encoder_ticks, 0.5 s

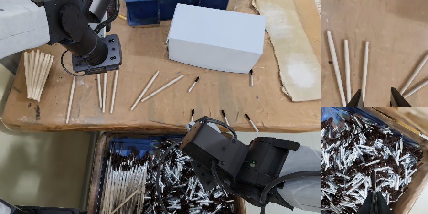R joints 60 88 39 -28 8 28, 155 -85 7, 24 13 -96, 51 -86 1, 4. L joints -23 103 76 -47 0 -32, 360 156 88, 25 -11 -96, 14 -98 15, 29. Camera 59 10 553, 39 4 -92, 4 -100 -2
2732,3046,2493,1730,2139,2371,4,1784,3221,2916,1509,2046,1680,29

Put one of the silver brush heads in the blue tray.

2834,3194,2524,1850,2174,2484,0,1841,3218,2981,1534,2167,1577,30
